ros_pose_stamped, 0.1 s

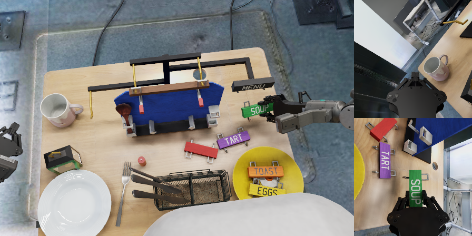R 404 -263 91, 42 62 -67, 78 13 61, 30. L 402 422 203, 92 -34 -18, -36 -62 -70, 0. Camera 96 43 912, 36 -5 -93, -13 -99 0
right_pose: {position: {x: 0.4044, y: -0.2631, z: 0.0907}, orientation: {x: -0.520, y: -0.750, z: -0.409, w: 0.006}}
right_gripper: {position: 0.0298}
left_pose: {position: {x: 0.4016, y: 0.4223, z: 0.2026}, orientation: {x: -0.646, y: 0.415, z: -0.625, w: 0.141}}
left_gripper: {position: 0.0000}

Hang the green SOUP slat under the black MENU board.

right_pose: {position: {x: 0.3965, y: -0.2492, z: 0.1049}, orientation: {x: -0.497, y: -0.739, z: -0.452, w: -0.051}}
right_gripper: {position: 0.0000}
left_pose: {position: {x: 0.4017, y: 0.4222, z: 0.2027}, orientation: {x: -0.646, y: 0.414, z: -0.626, w: 0.141}}
